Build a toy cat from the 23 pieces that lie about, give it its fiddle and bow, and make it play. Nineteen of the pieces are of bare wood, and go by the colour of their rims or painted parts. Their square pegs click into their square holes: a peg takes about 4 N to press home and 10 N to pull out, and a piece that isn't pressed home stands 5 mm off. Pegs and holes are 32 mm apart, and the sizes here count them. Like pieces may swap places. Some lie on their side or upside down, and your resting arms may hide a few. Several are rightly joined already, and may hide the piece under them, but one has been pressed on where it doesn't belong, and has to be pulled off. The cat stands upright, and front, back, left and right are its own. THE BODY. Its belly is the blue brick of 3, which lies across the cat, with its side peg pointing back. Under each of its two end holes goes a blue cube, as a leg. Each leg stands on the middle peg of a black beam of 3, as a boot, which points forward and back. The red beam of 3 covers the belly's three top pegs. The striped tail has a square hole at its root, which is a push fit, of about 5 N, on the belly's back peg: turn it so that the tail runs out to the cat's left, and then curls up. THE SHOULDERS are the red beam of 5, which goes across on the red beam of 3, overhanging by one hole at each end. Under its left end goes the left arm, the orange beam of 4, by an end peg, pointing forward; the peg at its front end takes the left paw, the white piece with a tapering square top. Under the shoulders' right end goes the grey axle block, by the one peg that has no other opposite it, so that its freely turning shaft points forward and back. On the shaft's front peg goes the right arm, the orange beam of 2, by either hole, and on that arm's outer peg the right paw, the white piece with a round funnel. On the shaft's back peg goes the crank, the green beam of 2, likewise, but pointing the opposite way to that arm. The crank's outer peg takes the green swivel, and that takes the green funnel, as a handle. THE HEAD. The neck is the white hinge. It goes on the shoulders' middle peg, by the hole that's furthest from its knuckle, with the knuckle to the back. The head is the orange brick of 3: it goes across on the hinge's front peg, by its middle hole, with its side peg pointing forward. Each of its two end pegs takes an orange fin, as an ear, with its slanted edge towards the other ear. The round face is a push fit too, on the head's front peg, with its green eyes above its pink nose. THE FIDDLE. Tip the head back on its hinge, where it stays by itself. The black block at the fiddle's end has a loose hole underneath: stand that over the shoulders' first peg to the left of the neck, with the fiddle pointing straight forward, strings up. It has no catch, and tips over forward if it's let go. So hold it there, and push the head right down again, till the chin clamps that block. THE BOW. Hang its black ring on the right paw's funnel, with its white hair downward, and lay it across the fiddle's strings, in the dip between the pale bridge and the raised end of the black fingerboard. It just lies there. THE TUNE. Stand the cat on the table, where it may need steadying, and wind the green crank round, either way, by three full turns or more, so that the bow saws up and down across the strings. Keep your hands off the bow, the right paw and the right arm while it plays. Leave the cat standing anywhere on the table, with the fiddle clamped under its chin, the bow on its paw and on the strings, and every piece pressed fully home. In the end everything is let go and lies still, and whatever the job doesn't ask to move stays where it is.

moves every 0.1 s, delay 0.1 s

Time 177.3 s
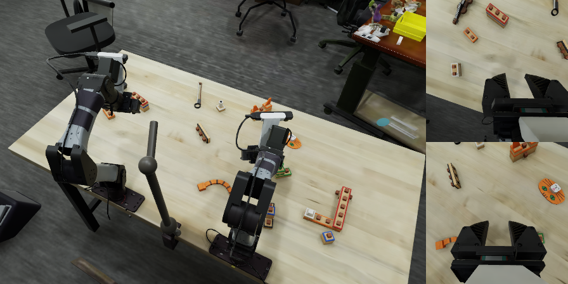C551 R531743437487568572599502516050 L421714465506587549599500488051

R431489549522484503500
R435493546519486503500
R439492544518488502500
R451491541517492501500
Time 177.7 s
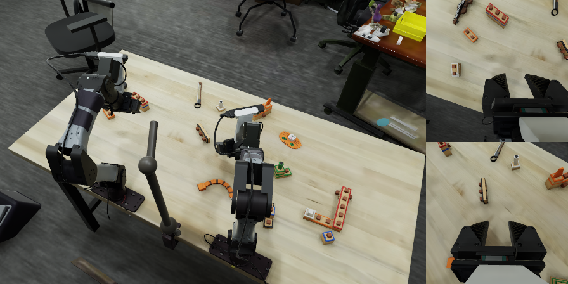C551 R508747449470559574593503536050 L421714465506587549599500488051

R459488540517494500500
R473484538517497500500
R482483536516499500500
R492485529513501500500
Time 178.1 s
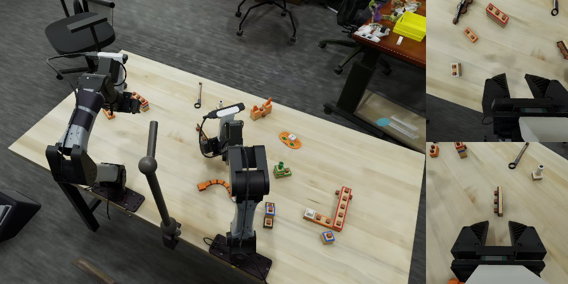C551 R496752455464556575590501543050 L421714465506587549599500488051

R496488525511502500500
R498488520510502500500
R499488518509502500500
R499485515509501500500
